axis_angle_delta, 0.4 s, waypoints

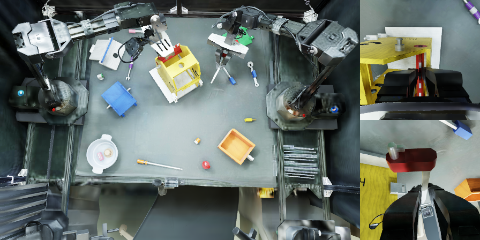R 138 -167 103, -48 15 -86, -44 -89 9, 6. L 150 53 179, -13 -6 -99, 82 56 -14, 3. Camera -267 -11 1064, 19 0 -98, 2 -100 1

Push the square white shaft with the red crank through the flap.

right position: 11.1 5.5 3.8; rotation: -0.07 0.05 -1.00 29.5; gripper: 0.0
left position: 0.0 0.0 0.0; rotation: 0.88 0.13 0.45 0.1; gripper: 0.0
